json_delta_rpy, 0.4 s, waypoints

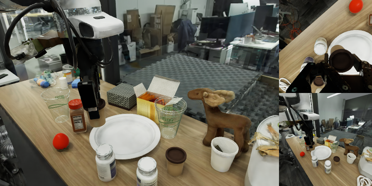R 508 4 164, 3 -2 -100, 63 78 1, 51. Camera 304 -337 392, 65 62 -44, 69 -72 -1

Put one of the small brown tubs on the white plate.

{"arm": {"position": {"x": 107.1, "y": -22.4, "z": -65.1}, "rotation": {"roll": 1.1, "pitch": 2.3, "yaw": 4.3}, "grip": 0.14}}
